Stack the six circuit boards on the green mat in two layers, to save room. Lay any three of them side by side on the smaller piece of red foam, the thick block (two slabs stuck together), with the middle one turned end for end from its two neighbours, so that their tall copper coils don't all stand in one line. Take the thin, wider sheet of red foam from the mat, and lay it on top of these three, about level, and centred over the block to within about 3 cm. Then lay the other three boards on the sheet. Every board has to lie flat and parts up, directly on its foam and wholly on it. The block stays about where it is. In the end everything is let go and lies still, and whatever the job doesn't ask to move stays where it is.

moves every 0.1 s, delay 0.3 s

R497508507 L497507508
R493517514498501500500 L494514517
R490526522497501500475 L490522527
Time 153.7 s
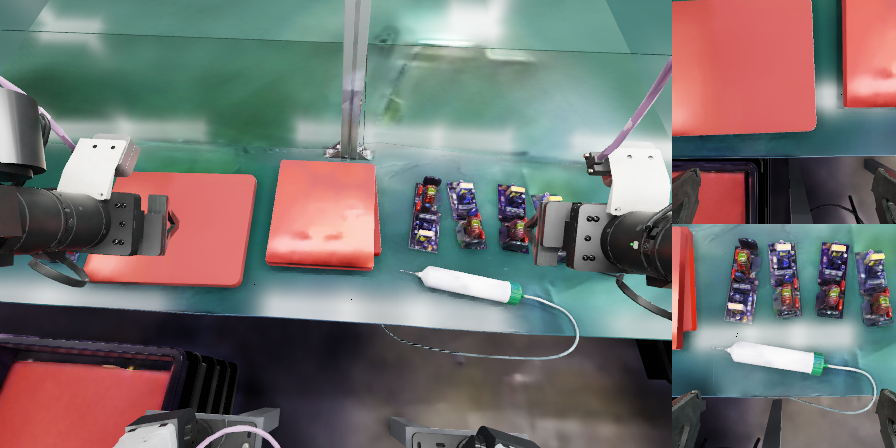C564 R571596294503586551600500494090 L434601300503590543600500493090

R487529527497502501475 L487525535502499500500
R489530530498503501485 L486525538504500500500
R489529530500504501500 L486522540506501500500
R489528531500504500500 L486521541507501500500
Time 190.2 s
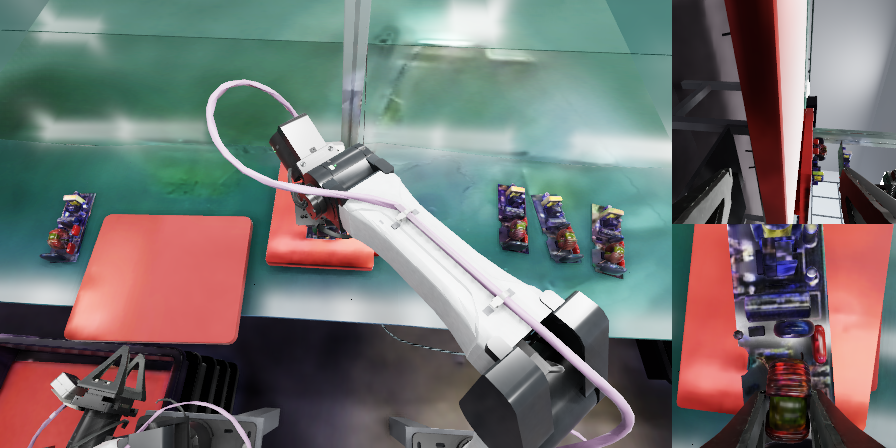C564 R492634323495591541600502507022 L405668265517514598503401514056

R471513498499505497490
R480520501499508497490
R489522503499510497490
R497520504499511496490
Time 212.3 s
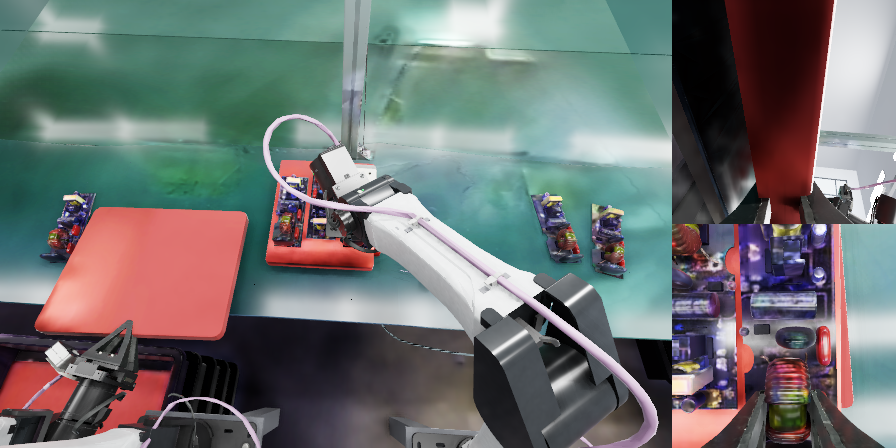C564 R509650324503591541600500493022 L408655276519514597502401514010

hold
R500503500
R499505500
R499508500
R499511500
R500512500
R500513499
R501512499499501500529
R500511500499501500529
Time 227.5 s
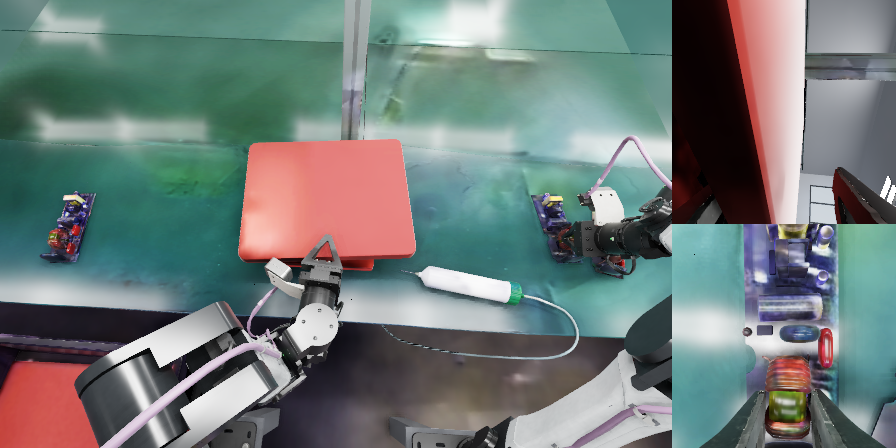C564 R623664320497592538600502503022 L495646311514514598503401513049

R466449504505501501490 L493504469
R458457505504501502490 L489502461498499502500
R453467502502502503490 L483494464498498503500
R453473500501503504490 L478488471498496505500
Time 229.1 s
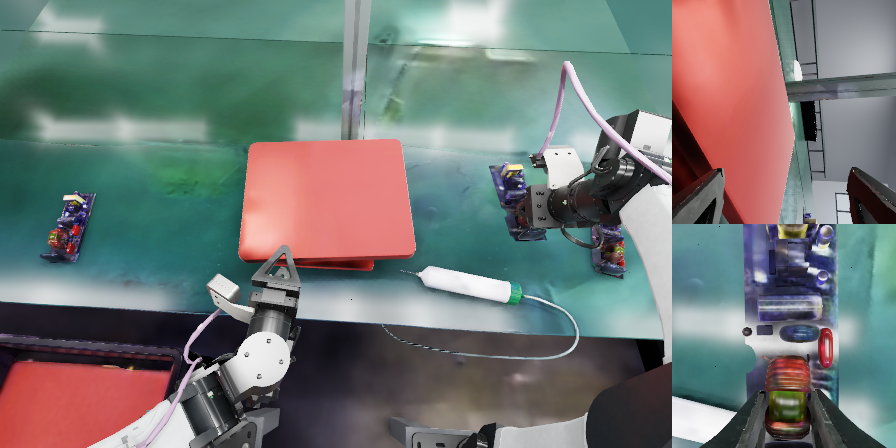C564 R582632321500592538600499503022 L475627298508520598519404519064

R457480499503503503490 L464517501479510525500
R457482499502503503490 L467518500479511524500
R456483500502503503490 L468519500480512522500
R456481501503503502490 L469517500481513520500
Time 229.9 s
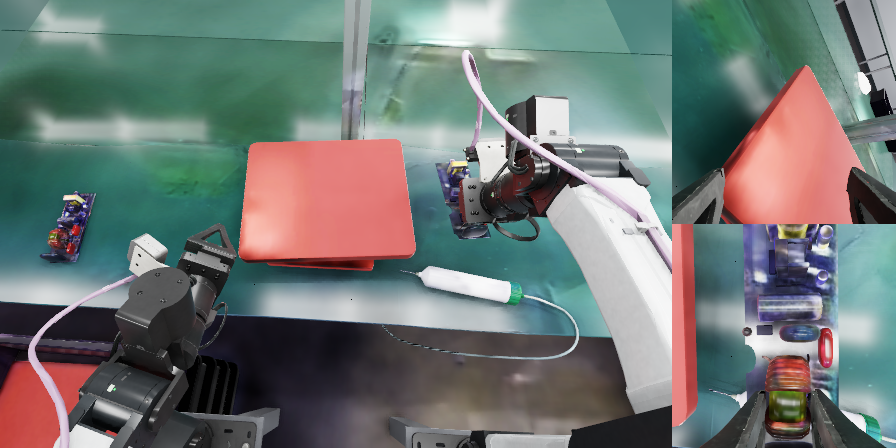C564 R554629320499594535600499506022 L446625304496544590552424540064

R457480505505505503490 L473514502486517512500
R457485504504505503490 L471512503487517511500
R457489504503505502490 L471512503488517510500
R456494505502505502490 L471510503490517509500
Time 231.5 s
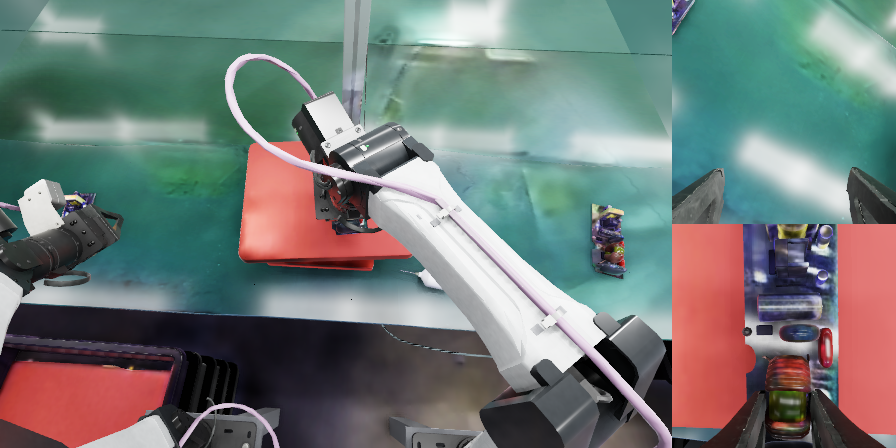C564 R501625321498592539600499506022 L393637315498577564588471538064

R495495503502503500490 L468518498489514504500
R496495504503503500490 L468518497488513504500
R495495504503503501490 L466519495488512504500
R494495504503502501490 L466521494487512503500
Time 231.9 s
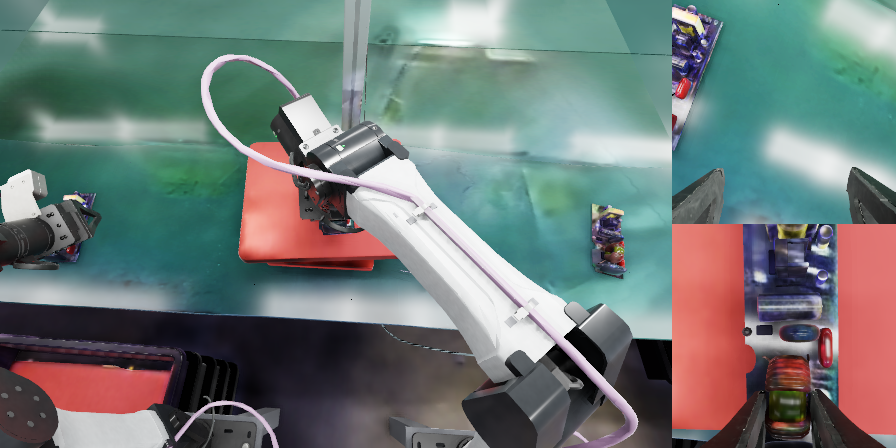C564 R498626320498592538600500505022 L380639318499581559594480529064

R494495504 L467522493487512503500
R495496503 L471522492487511502500
R498499502 L481520490489509500500
L486518489490507499500
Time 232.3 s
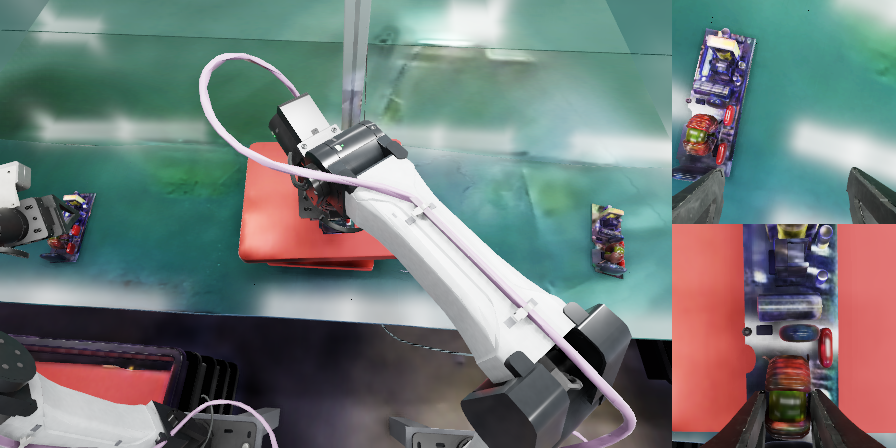C564 R498625321499592540600500503022 L366642322497585553597491521064

L489517489491506498500
L490517490492505498500
L492517489493505498500
L497517488494504496500
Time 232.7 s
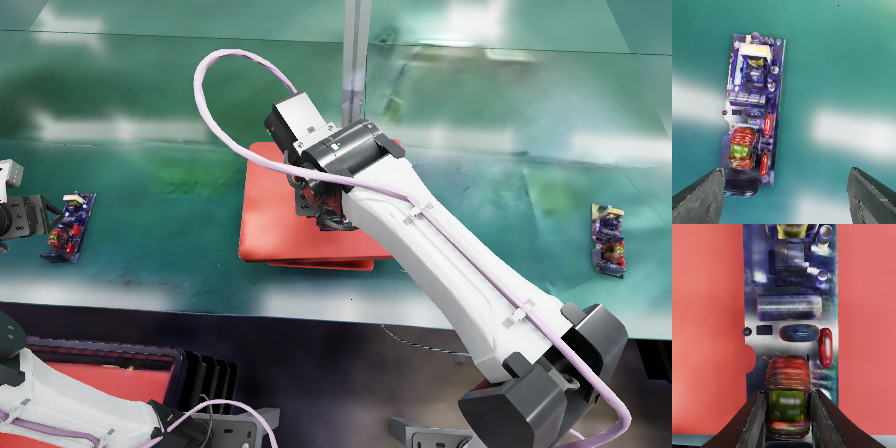C564 R497624321499591541600500503022 L358644323496588547599497514064

L497516489494503496500
L496515490494502496500
L496515491494502496500
L496516491494502496500
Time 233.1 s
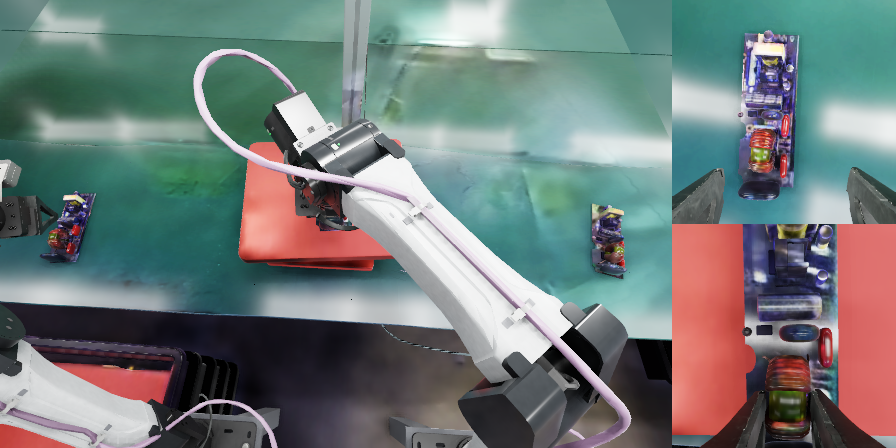C564 R497624322499591541600500503022 L355645323495589545599500511064

L496516490495502496500
L499516489495502495500
L501515489496501495500
L503514489496501495500
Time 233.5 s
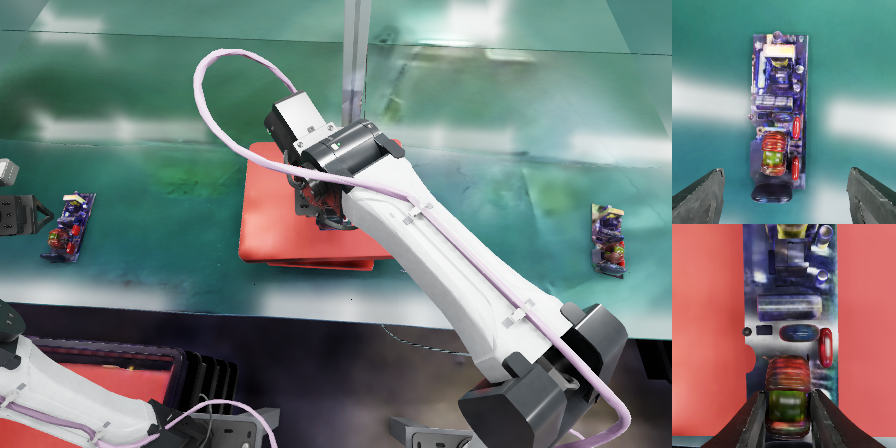C564 R497624322499591541600500503022 L352645324494590543600502509064

L504513490496501495500
L504513490496501494500
L504513491496500494500
L503512492497500495500
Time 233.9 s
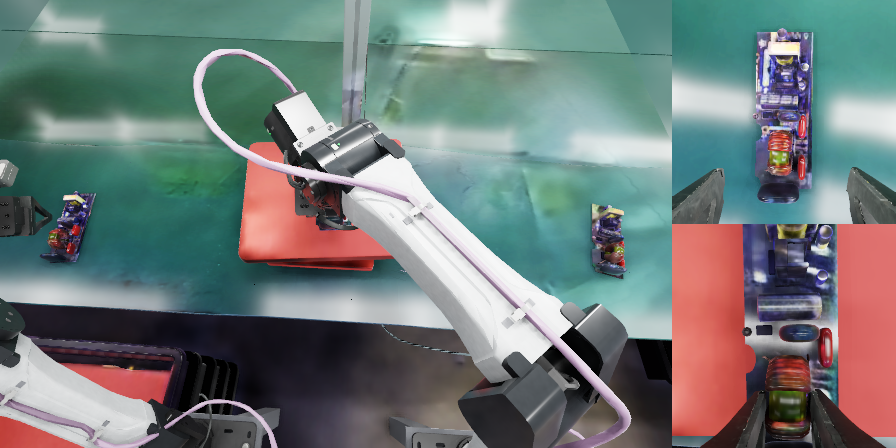C564 R497624322499591541600500503022 L352646323494590543600503508064

L503508495498500496500
L503503498
L503500500
L501499501
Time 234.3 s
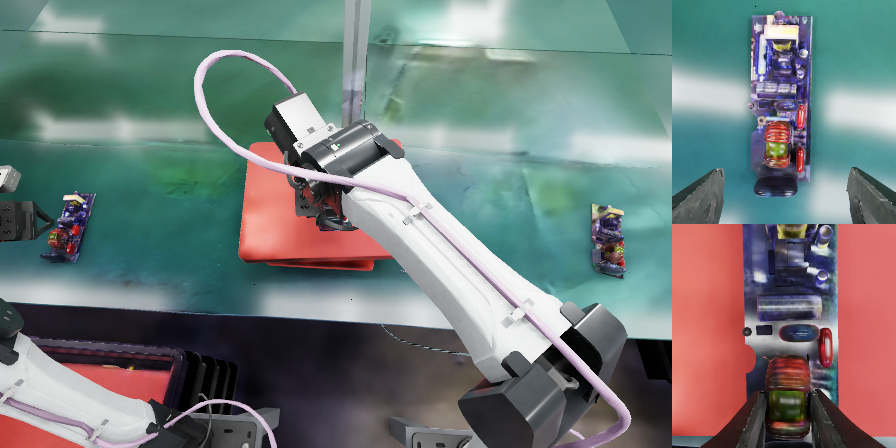C564 R497624322499591541600500503022 L352649321497592539600500508064

L501499502
L501499502
L500499502
L500499502
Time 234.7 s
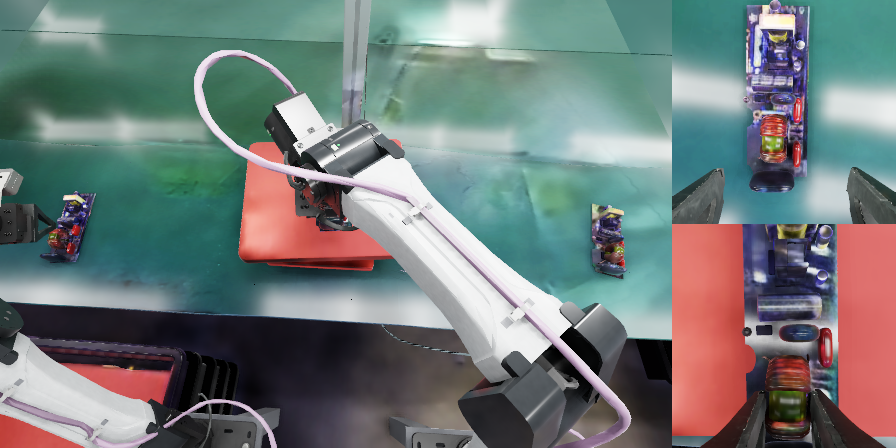C564 R497624321499591541600500503022 L353649320498592539600499508064

hold
hold
R497507500 L497509502
R495515500 L495519502501501501500
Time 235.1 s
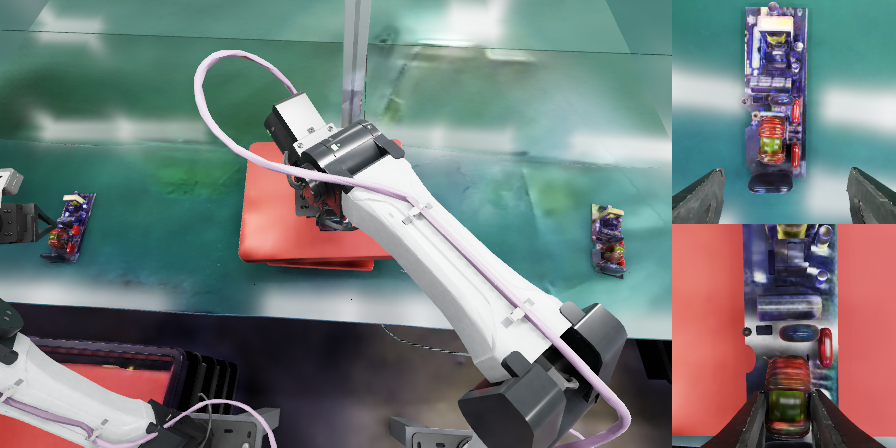C564 R497624321499591541600500503022 L353649321499592539600498508064

R495520500 L495528503
R494519500 L496533501
R494513501 L497530499499501499500
R494507502 L497525499
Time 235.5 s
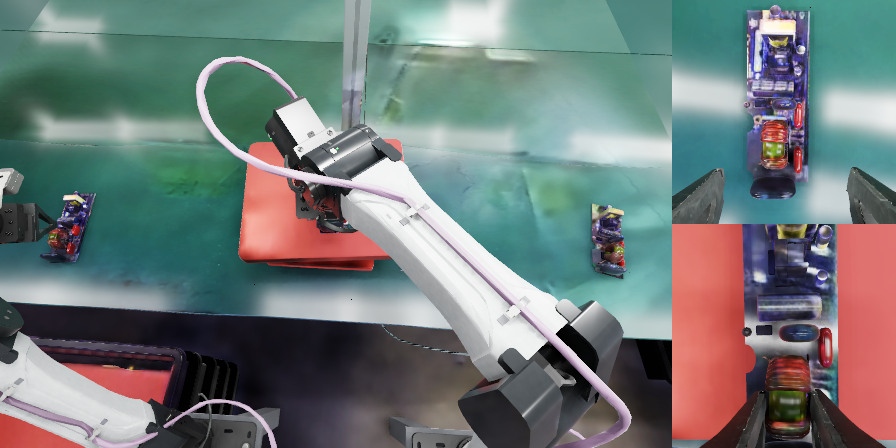C564 R497629321500592540600499503022 L352652322498592540600499507064

R495505503 L498520499
R495503502 L499517499
R496503501 L500517498
R496501501 L501515498
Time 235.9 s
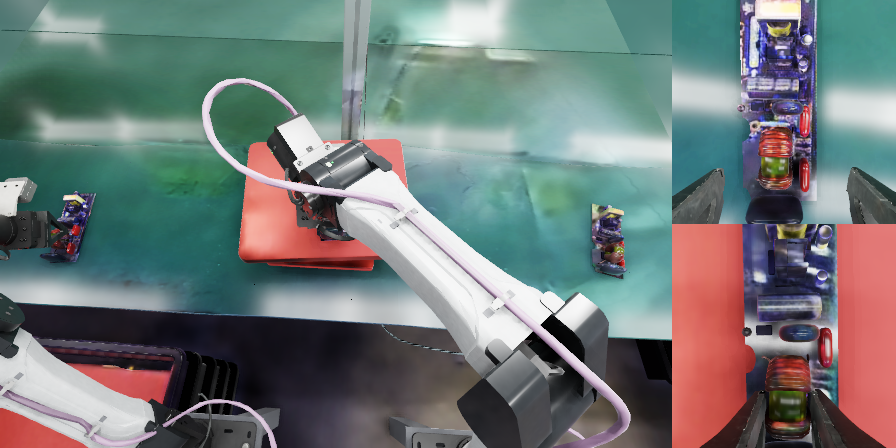C564 R497633321500592539600499503022 L351659322499592540600498506064

R497499500 L502515497
R497497500 L502515497
R497497500 L502517497
R497497500 L502516497
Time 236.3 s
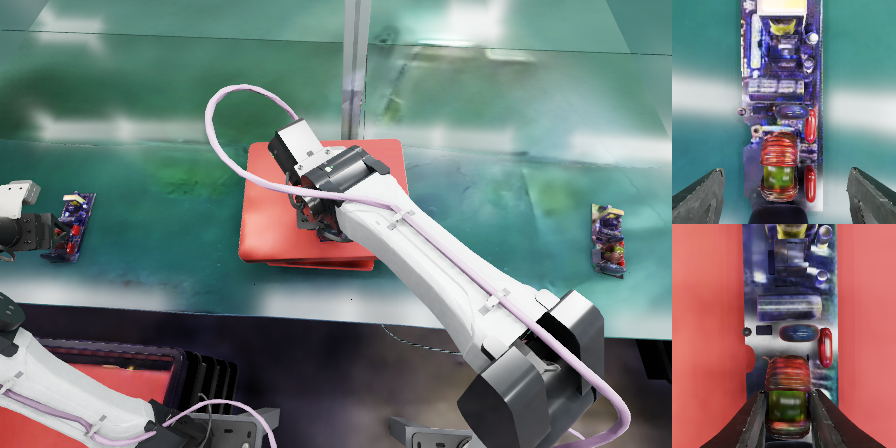C564 R497635321499592540600499503022 L351661322499592540600499506064

R497497499 L502514497
R498497500 L502511496
R499497500 L502509496
R500497501 L502509496
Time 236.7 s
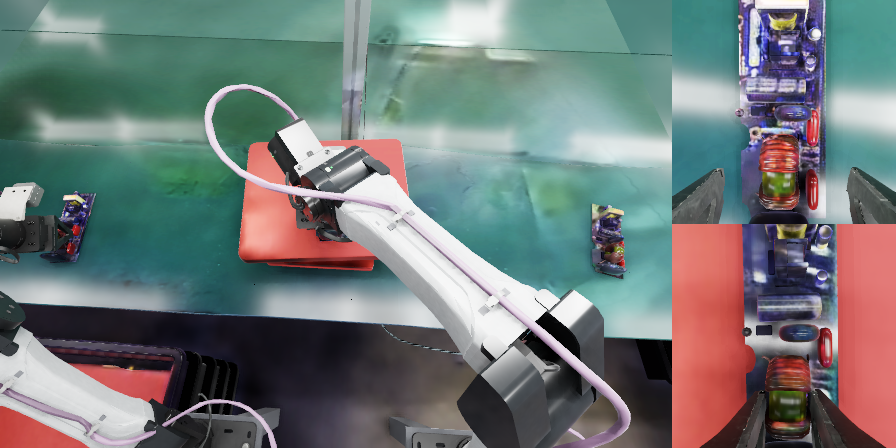C564 R496635321499592540600499503022 L351663322499592540600499506064

R500497501 L503508496
R500497501 L502507497
R500497501 L501504498
R500497501 L500502499
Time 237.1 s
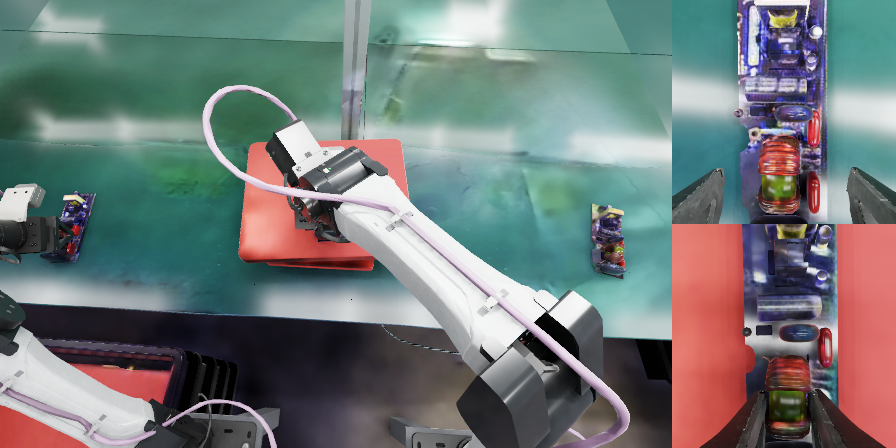C564 R496635321499592540600500503022 L351664322499592540600498506064

R500498500
R500498500
R500498501
R500498500
